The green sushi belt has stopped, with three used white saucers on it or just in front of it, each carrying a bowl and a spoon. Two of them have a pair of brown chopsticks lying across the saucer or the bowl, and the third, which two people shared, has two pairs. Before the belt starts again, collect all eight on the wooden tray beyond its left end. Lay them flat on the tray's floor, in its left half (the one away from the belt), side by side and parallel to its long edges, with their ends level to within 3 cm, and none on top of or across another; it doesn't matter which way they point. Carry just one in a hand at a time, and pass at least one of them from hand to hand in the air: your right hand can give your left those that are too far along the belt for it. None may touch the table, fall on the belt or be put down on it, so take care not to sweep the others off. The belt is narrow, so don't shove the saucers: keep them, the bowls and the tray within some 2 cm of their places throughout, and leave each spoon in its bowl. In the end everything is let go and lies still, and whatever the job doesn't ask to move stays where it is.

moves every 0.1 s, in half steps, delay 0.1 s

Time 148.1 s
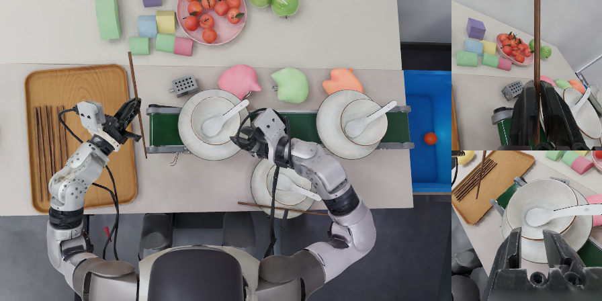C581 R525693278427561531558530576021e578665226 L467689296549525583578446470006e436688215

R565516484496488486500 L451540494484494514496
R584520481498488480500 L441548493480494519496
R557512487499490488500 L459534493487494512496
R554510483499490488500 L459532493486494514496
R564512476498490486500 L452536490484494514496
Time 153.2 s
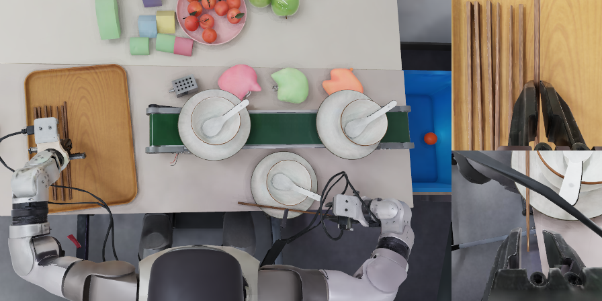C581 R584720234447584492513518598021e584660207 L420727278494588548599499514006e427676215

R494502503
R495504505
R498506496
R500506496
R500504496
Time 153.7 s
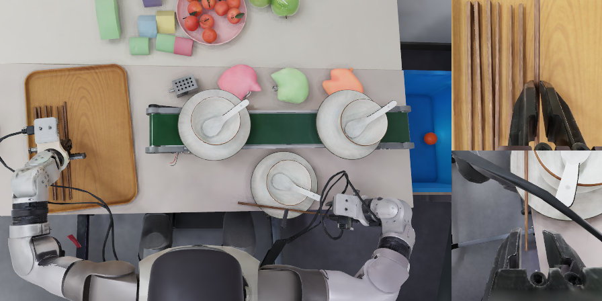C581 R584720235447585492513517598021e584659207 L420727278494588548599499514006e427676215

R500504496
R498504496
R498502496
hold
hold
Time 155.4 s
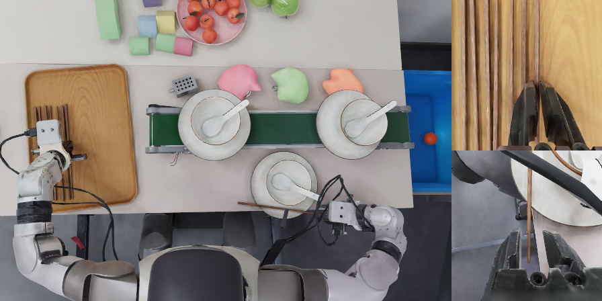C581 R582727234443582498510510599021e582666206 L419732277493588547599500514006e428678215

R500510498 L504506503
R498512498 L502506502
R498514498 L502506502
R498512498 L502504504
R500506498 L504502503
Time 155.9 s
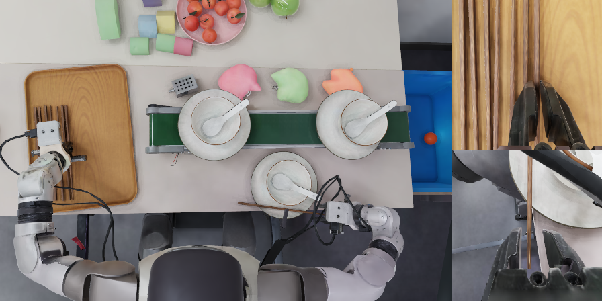C581 R581729234443582499511509599022e582667207 L418733277493588547599500514006e428678215

L506502503
R500502498500500500478 L506502503500500500514
R500502498500500500478 L506502503500500500505
R500502498500500500491 L504500503
L504500501
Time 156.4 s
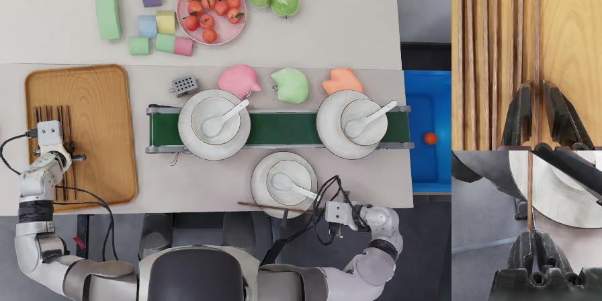C581 R581730234443582499511509599003e582667207 L419734277493588547599500514010e428678215

hold
hold
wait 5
R500478500 L502484502
R500458500 L502468502
R490430503502502504497 L517450508507502495500
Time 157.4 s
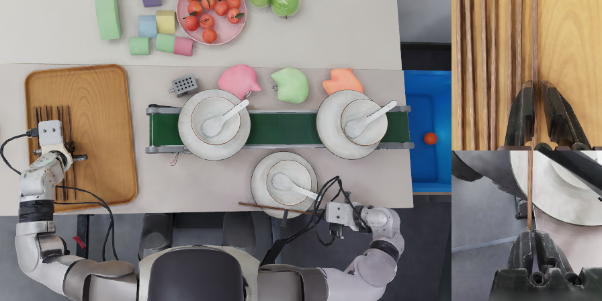C581 R583727231445583496512513598003e582663206 L420732277494588547599500514009e428678215

R482414514507504509497 L526440515513504490500
R461416513506508519497 L553440524520506483518
R443424513508512531497 L568440532524508481518
R430438523508516535497 L574444531528508478510
R428450535510518535497 L572450527526508481500
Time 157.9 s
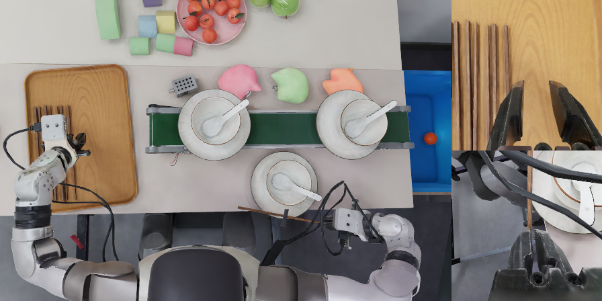C581 R576712229435576499518516597003e584649205 L431720282506581559599487508026e428678213

R436464536510516529497 L559458523522506483500
R437472542507516527497 L557456521522506483500
R433476549505518528497 L559456517522504483500
R433478549503518526497 L559456517522504483500
R434478553505518524497 L558454515520504483500
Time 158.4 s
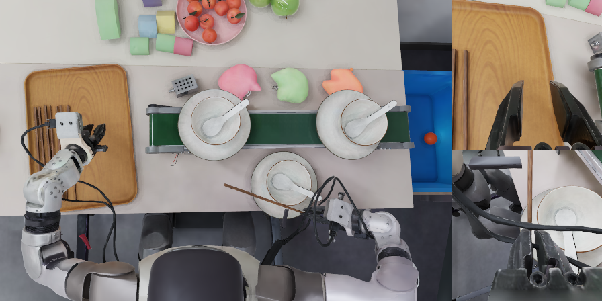C581 R562707237421561511527518595003e583644207 L445711287518569570597475500026e430682212

R432480557505518522497 L556454513520506483500
R429480559505520524497 L560452513520506483500
R451484540504514516497 L539464509515504488500
R450482538504514516497 L541464507515504488500
R443478547506516517497 L545458506518504486500
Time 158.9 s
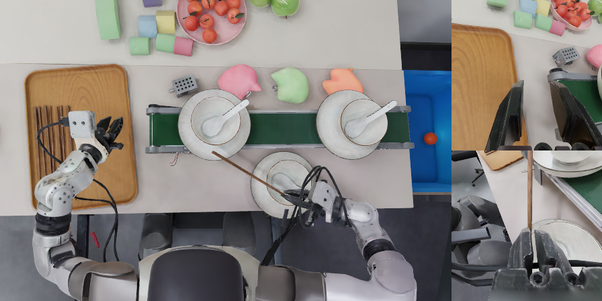C581 R552705246417552522537520591003e583645207 L454704289526559577594466494026e432685212

R430474557507518521497 L557448507520506483500
R448480539504512516497 L541460505515504488500
R448476537504514514497 L541462503514504486500
R443472543504516516497 L549458502516504484500
R428464553507520521497 L559448503520506481500
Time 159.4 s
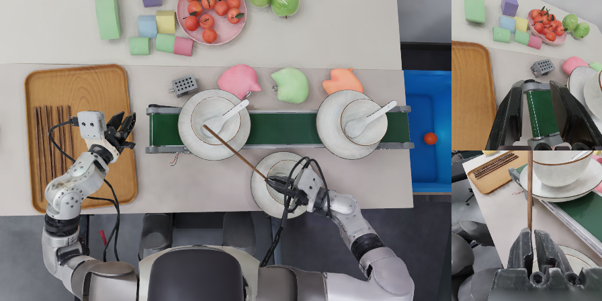C581 R540701256416541535547522585003e584649207 L465695290534545583589457486026e436688213

R448472537504512516497 L542462501515506488500
R449470530504512514497 L542462497513506488500
R444464537504516516497 L550456496514506486500
R429456543505520522497 L560446495518506482500
R449468528502512516497 L544464495513506488500
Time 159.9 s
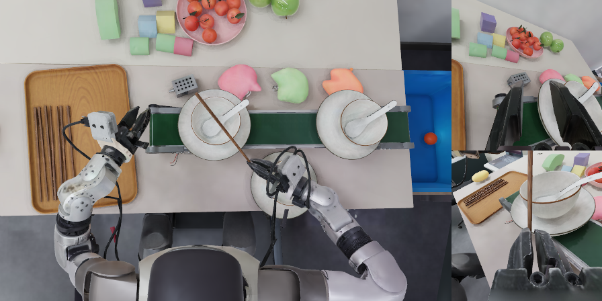C581 R528696266418530549556526578003e584656208 L475684290540530587584451478026e440692216

R449466526502512514497 L541464493511506489500
R444458533504516514497 L547456492512506486500
R430448537504518520497 L559446491516508482500
R452462522502512514497 L543462493513506488500
R443452527502516516497 L549452490514508486500
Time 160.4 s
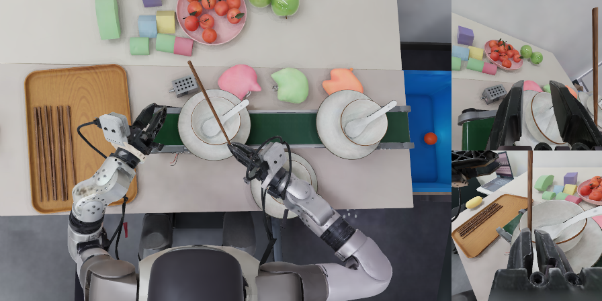C581 R517690273422522559563532571003e581666214 L484675289546517587578445470026e445694219

R425434542504524520497 L561436486520508481500
R416426541505524522497 L566430484520508479500
R431440531502522516497 L557442485516508484500
R464464515501514510497 L537468493509506491500
R482476502503504506497 L525488503503504496500
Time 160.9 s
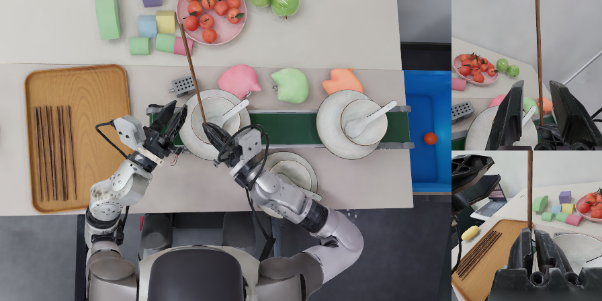C581 R503680281432513572570539559003e575675223 L494662287550500586570441459026e452695224

R496482497 L517500510
R493478495506498503497 L516502514
R494478497506498503497 L513502508
R491476495506496503497 L510502503
R494480497504498503497 L510500499
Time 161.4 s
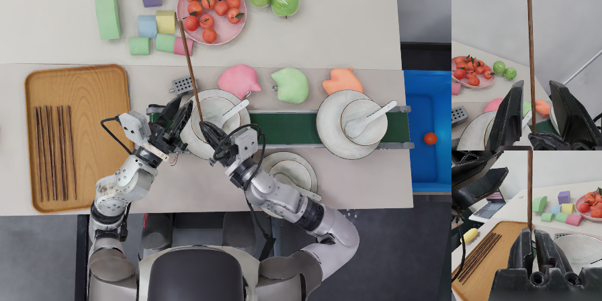C581 R503680281432514572571539559003e574676225 L496662290550500587570441459026e453695226

R496486499 L510500497
R500492500 L510500497
R500496500 L510500497
R500496500 L508500499
L504500500
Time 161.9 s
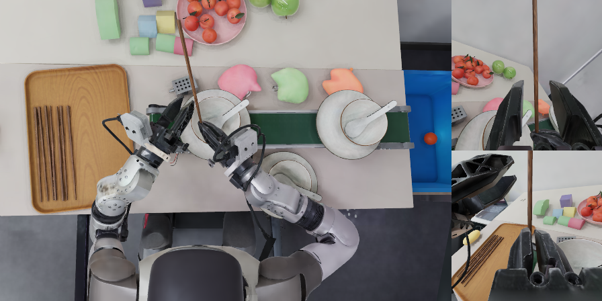C581 R503678281432512572570539559003e574676225 L496662289551500586569441459026e454695226

hold
hold
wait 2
L505500509
L510500517
L511500521
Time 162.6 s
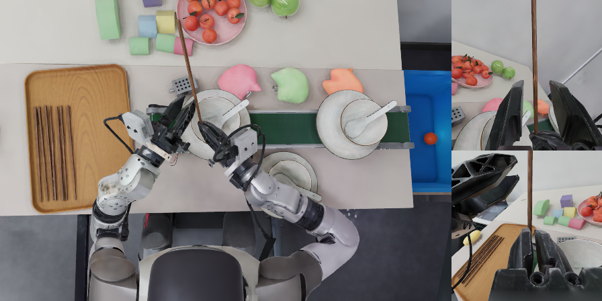C581 R503678281432512572570539560003e574676225 L498662291551499586569441458026e454695227

L506502513
L505500511
L507498511
L510498513
L508500515
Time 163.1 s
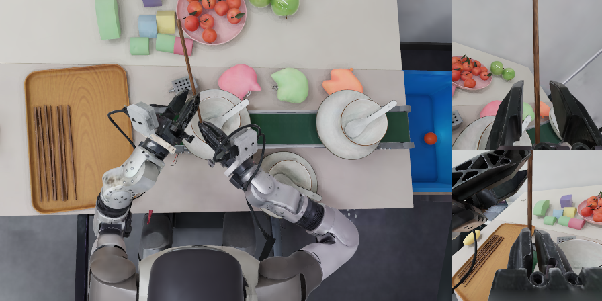C581 R503678281432512572570539560003e574676225 L499662293551500586569441459026e456694229

L505498511
L503498508
L502498502
L502498500502500500474
L502496500502500500474
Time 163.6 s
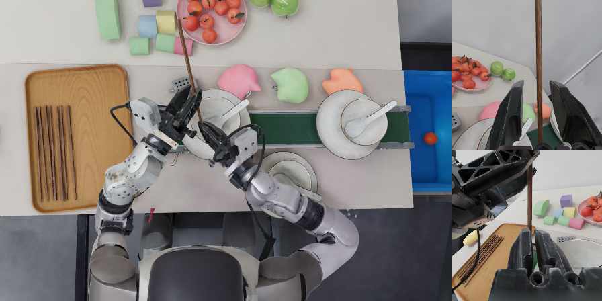C581 R503678281432512572570539560003e574676225 L500662295551500586569441459020e457694230

L502496500502500500488
hold
hold
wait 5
R500502500500500500515
R500502500500500500515
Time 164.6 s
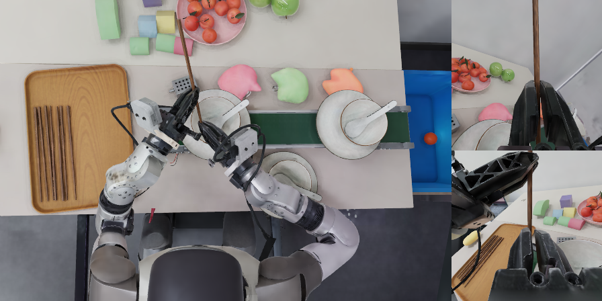C581 R503678281432512572570539559005e574676225 L500662295551499586569441458005e457694230

R500502500500500500511
hold
hold
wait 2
R503500496 L488502503
R509500491 L477506507498500502497
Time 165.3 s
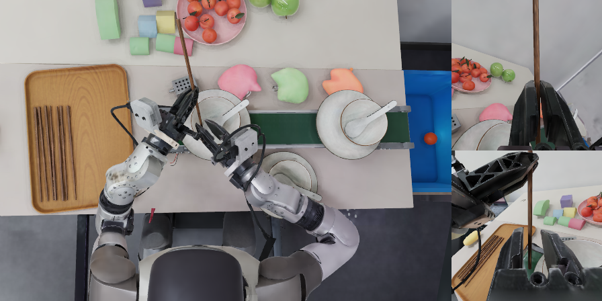C581 R503678281432512572570539559017e574676224 L500662295551499586569441458005e456694230

R514496486 L455526510491498507497
R518492486 L442546507485496512497
R513492490 L456538503489496507497
R513490494 L460542499487496510497
R516490496 L453552496483496512497
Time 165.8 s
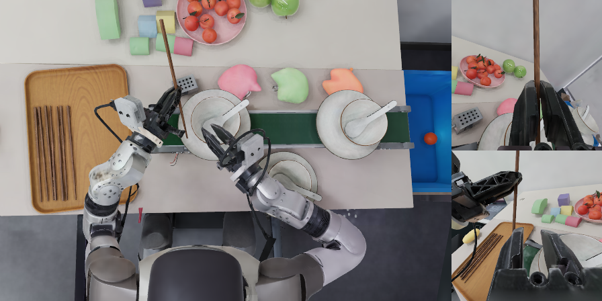C581 R506678279432512573571539559017e577674221 L491668297549507587574443463005e450693227

R522494495498502502500 L441564493478494517497
R514494496 L459544495485496510497
R518492500 L459542493485496512497
R524492501498502500500 L450550490482496514497
R531494504 L438562488478494519497
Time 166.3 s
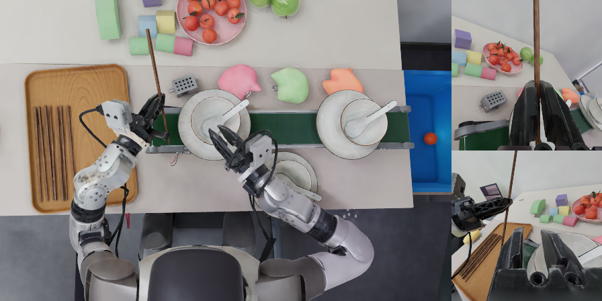C581 R511678278433513573571539558017e579670218 L480679295544524587581449473005e444692222

R521492503 L457544491485496510497
R525492505496502502500 L454542490485494512497
R533496508494504503500 L446548487482494514497
R542496511494506503500 L434558484478492519497
R528494511 L454540490483494510497
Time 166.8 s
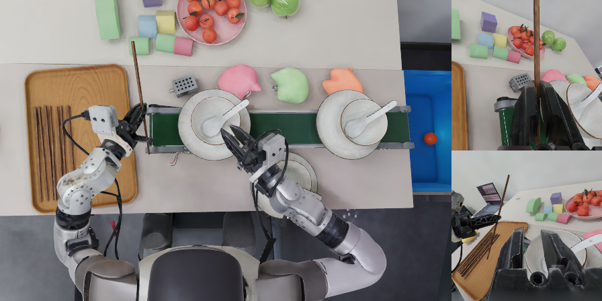C581 R517677279434515574572542556017e582665215 L470690292537540584588456482005e438689217

R529494508498506502500 L452538486483494512497
R537496507498506500500 L443544481482494514497
R545496508496506500500 L431554476478492519497
R545492508498506502500 L429552477476490519497
R547492506498506502500e505476475 L424550475476490521497
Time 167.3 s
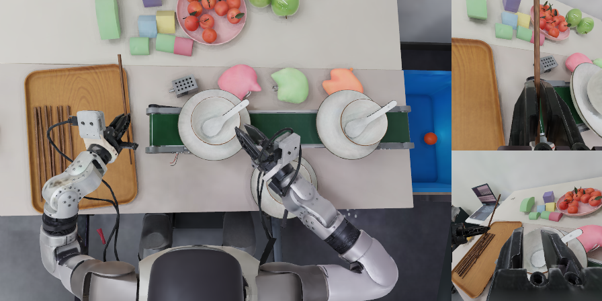C581 R524677279436517575573543552017e583659211 L461698289530553579592463490005e434687213

R547494506498506502500e503480475 L426548473476490519497
R547492506498506502500 L424548471476490519497
R547494502 L422546469476488521497
R545492503500506500500 L424544469476488521497
R545490503500506502500 L425542465476490521497
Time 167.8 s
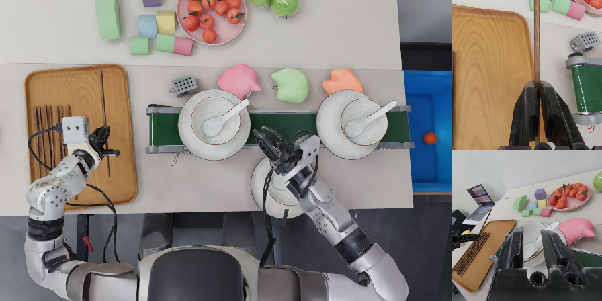C581 R535679278439520577575547547017e584654205 L445710283516571568597477501005e430682210

R545490503500506502500e499506472 L423542463476490521497
R543492503500506502500e499516472 L425538463476490521497
R538494499498504500500 L431538464478490519497
R532500498496504499500 L437538465480490517497
R528498499 L444534469484490514497
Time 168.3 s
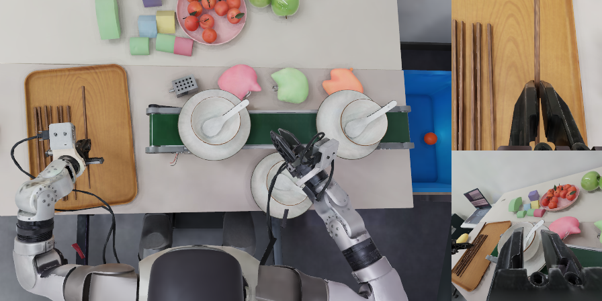C581 R542679278441520579576548544017e584654200 L433719276503582557599490509005e427679208

R524496501e498516486 L450526474486492514497
R518498502498504502500e499520488 L461516481489494511497
R516500500 L470516484493496509497
R516504500 L474518487495496507497
R516502500496502500500 L472516489495496507497
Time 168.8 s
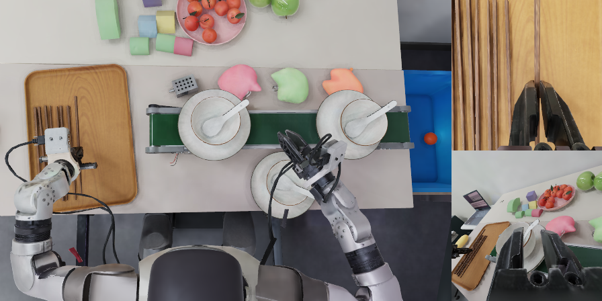C581 R545678277442519579575550543017e583656197 L428723273498586551599495511005e427678207

R516502500 L475516491495494507497
R516500500e497516492 L477514491497496504497
R516498500e497520492 L477512495499496504497
R514500500498504500500 L479512493497496504497
R510502499 L479508493497494506497
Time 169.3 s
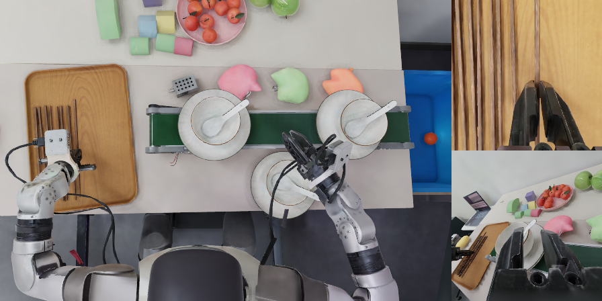C581 R547678277442519579575551542017e583658196 L426727271497587549599497512005e427678207

R508502501 L483504494499496504497
R506502501 L485500496
R506502501 L485498496
R506502501 L485498496
R504502501 L485498496
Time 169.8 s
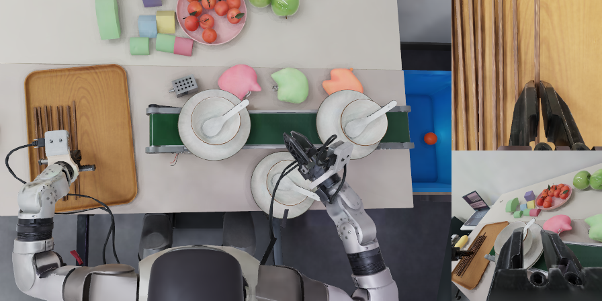C581 R548678277443520579575551541017e583659196 L426727271496587549599498512005e427678207

R504500501 L487498496
L490498497
L494498499
hold
hold
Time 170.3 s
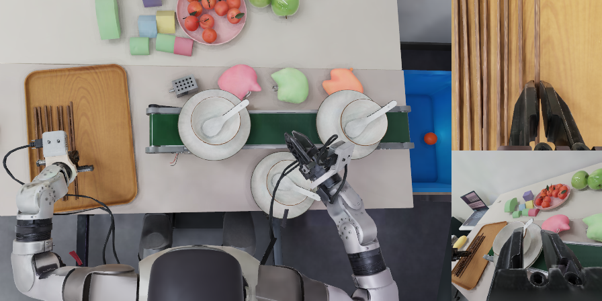C581 R549678277443521580576551541017e583659196 L425727271494587548599499513005e427678207

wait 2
L500506500
L500514500
L500520500
L504524500
L506522501
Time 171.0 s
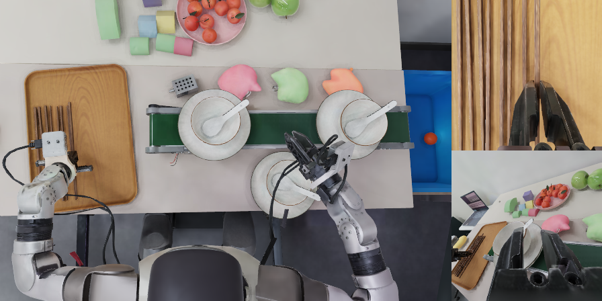C581 R549678277443521580576551541017e583659196 L423729270493587548599500514005e427679207

L504520501
L504520501
L504516503
L504512503
L502508504
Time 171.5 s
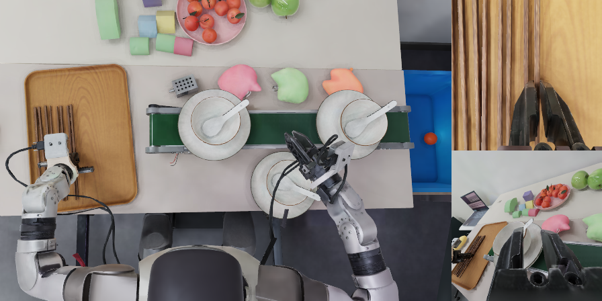C581 R549678277443520580576551541017e583659196 L423733270493588548599500514005e428680207

L504506503
L504504503
L506502503502502498514
L506502503500502498506
L506502503
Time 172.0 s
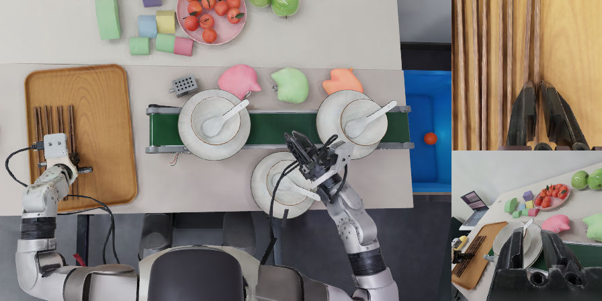C581 R549678277443520580576551541017e583659196 L422733270493588548599500514010e428680207

L506502501
L504502501
L504500501
hold
hold
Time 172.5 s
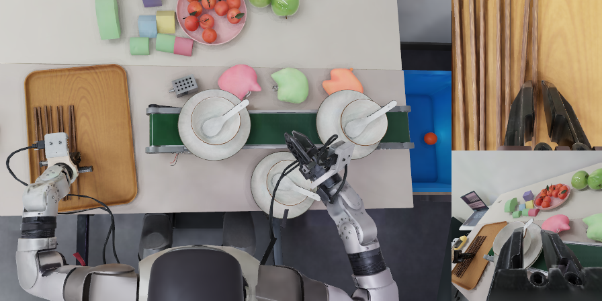C581 R549678277443521580576551541017e583659196 L423734270494588548599500513010e428680208

hold
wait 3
L502482500
L500464500
L501432496
L497412488
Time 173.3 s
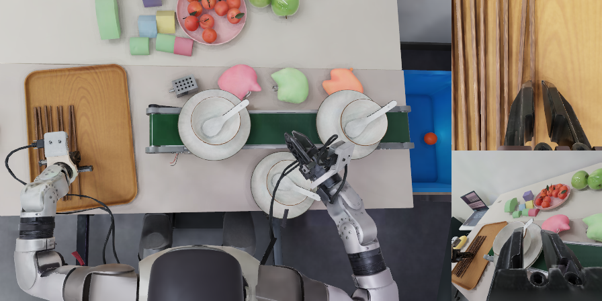C581 R549678277443521580576551541017e583659196 L423728271494588548599500513010e427678207

L502410486502500500540
L504416485502500498540
L503446492502500498527
L501474496500500498508
L498494498
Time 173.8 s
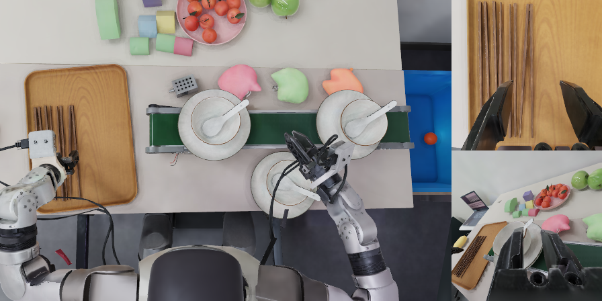C581 R549678277443521580576551541017e583659196 L424714269494587548599499513049e424673206

L496496499
L496496500
L496496500
hold
hold
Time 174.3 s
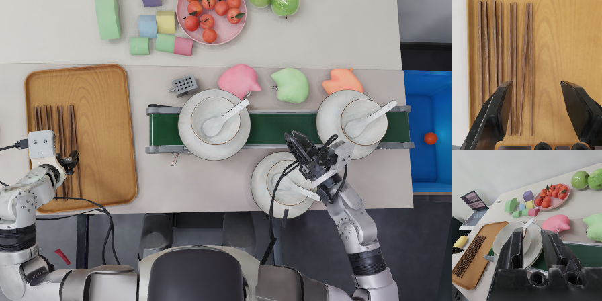C581 R549678277443521580576551541017e583659196 L423714268494588548599499513050e424672206

hold
hold
hold
hold
hold
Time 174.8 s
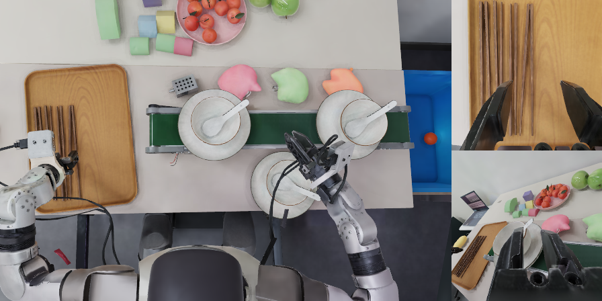C581 R549678277443521580576551541017e583659196 L423714268494588548599499513050e424672206

hold
hold
hold
hold
hold
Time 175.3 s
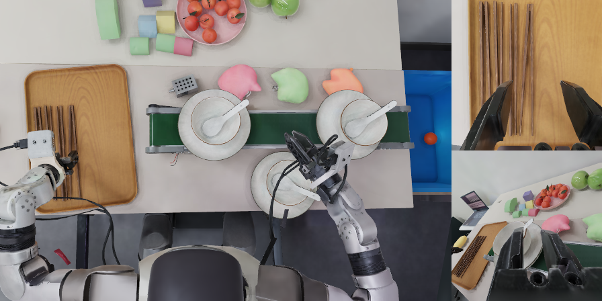C581 R549678277443521580576551541017e583659196 L423714268494588548599499513050e424672206

hold
hold
hold
hold
hold
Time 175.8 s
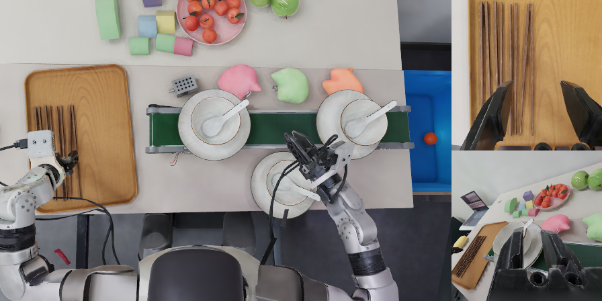C581 R549678277443521580576551541017e583659196 L423714268494588548599499513050e424672206

done
